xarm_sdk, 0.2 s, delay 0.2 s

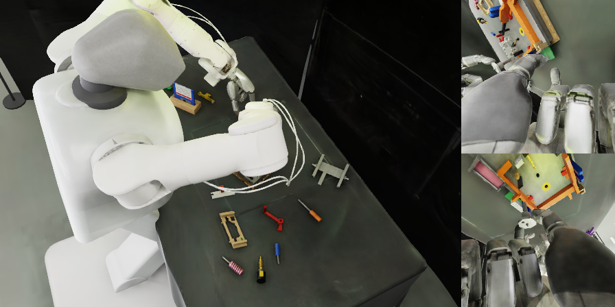R 454 -1 138, 1 9 -100, -90 -44 -5, 26, tips -49 -79 197, -46 -112 198, -27 -77 97, -8 -79 92, 11 -86 81. L 469 130 88, -33 -50 -80, 88 13 -45, 20, tips -46 79 194, -46 107 193, -27 78 98, -5 79 94, 13 85 84. Camera -59 -776 1223, 29 53 -80, 89 -46 1
right.set_servo_cartesian([454.3, -1.3, 137.6, -177.3, 4.1, -63.9])
right.set_gripper_position(229)
right.move_thumb(-48.5, -78.8, 197.5)
right.move_index(-45.8, -112.4, 197.6)
right.move_middle(-27.2, -76.9, 96.7)
right.move_ring(-7.5, -79.5, 91.6)
right.move_little(11.3, -86.4, 81.4)
left.set_servo_cartesian([468.7, 130.2, 88.3, -150.4, 23.4, 111.3])
left.set_gripper_position(175)
left.move_thumb(-45.8, 78.6, 193.9)
left.move_index(-46.4, 106.6, 192.8)
left.move_middle(-26.6, 77.9, 98.5)
left.move_ring(-5.4, 79.4, 93.7)
left.move_little(12.5, 85.4, 84.2)

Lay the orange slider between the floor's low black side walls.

right.set_servo_cartesian([403.5, 13.4, 98.3, -173.4, 9.8, -57.4])
right.set_gripper_position(0)
right.move_thumb(-48.5, -78.7, 197.5)
right.move_index(-46.0, -112.9, 197.7)
left.set_servo_cartesian([468.8, 130.2, 88.5, -150.5, 23.4, 111.3])
left.set_gripper_position(198)
left.move_thumb(-45.4, 79.3, 193.6)
left.move_index(-46.1, 105.9, 192.5)
